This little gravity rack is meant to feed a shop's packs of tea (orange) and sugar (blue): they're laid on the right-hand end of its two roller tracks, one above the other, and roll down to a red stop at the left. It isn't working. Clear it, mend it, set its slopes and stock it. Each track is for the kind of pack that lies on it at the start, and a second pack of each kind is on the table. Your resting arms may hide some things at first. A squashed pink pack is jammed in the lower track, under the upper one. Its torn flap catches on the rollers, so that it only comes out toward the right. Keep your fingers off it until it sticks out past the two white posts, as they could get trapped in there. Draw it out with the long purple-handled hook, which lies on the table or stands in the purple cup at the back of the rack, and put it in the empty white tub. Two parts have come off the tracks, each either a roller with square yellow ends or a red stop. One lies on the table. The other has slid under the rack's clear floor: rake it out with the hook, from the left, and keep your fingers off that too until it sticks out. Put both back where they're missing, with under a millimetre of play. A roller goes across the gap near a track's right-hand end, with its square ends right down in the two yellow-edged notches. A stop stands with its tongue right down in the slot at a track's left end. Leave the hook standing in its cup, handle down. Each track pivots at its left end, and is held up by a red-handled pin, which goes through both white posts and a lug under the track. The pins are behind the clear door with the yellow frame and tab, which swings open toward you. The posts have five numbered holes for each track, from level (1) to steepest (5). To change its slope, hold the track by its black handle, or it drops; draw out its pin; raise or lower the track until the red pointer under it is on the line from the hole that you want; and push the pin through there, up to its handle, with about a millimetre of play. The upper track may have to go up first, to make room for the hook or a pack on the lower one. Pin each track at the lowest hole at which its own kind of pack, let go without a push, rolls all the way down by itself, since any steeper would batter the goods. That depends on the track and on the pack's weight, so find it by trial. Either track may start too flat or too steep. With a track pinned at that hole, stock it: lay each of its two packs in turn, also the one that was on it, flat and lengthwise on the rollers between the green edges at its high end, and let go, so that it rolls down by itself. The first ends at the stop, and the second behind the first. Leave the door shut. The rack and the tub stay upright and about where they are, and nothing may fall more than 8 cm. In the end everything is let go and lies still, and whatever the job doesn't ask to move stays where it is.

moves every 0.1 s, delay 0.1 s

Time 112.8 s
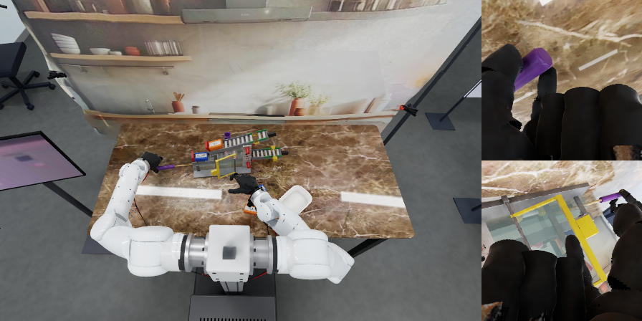C558 R495782392406534505493496400047e591751299 L395806434516599500492501600022e390734324

L531501505
L534502503501501498490
L533504501
L532504500
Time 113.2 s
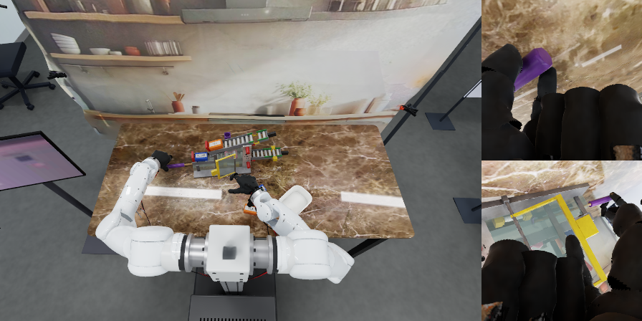C558 R495782392406534505493496400047e591751299 L406807436518598501494500600022e392736325

L534502500
L533502500
L521498499499500503490
L511493499499500508490
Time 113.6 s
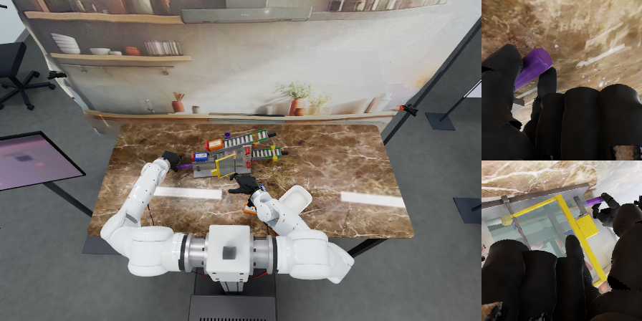C558 R495782392406534505493496400047e591751299 L418808435516599500493501600022e394738325

L493493499500501505490
L476497498
L461499496
L462500496
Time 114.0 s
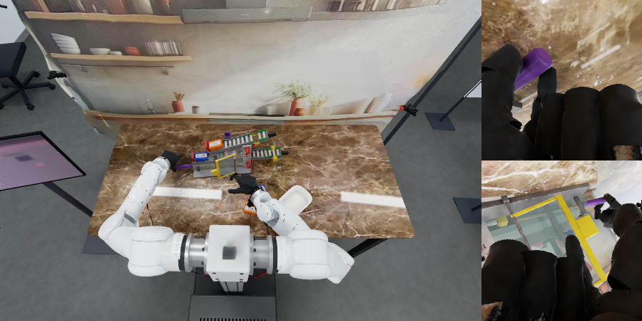C558 R495782392406534505493496400047e591751299 L412806435512599500495500600022e393737324

L462500495499499501490
L462500495
L462498497
L463498497501499501490
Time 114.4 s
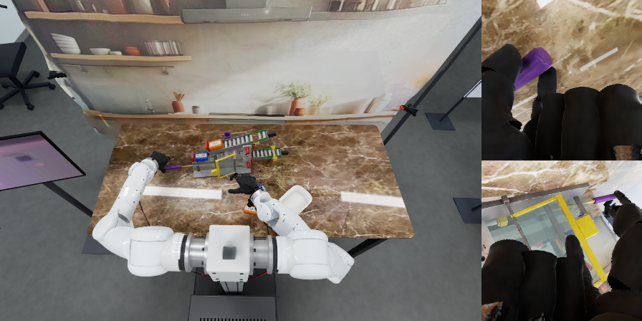C558 R495782392406534505493496400047e591751299 L398806433511599499495501600022e390734323

L463498496501498501490
L463499494
L463499491500497501490
L463499489500496501490
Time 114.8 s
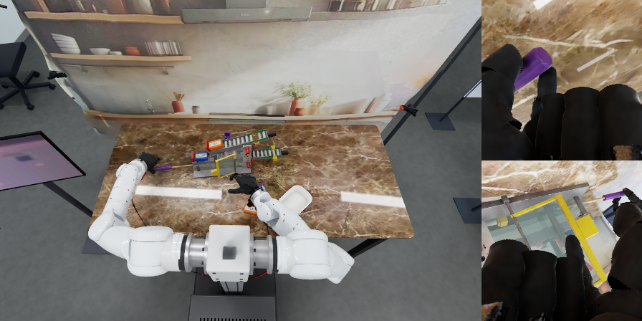C558 R495782392406534505493496400047e591751299 L384806431510599501492500600022e387731323

L465500486500496500490
L466501484499496500490
L467501481499495501490
L469501479500494501490
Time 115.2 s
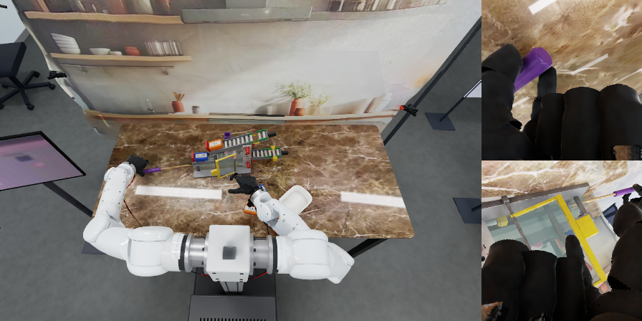C558 R495782392406534505493496400047e591751299 L372806427510599501488501599022e385729320

L472502476500494500490
L474502475500494500490
L477501475500494501490
L482501478500495500490
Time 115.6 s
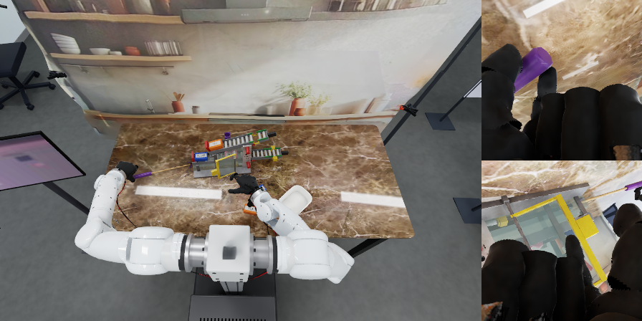C558 R495782392406534505493496400047e591751299 L359806417510600502478500597022e381726314

L487501481499496500490
L492500489
L494500491500498501490
L493500491
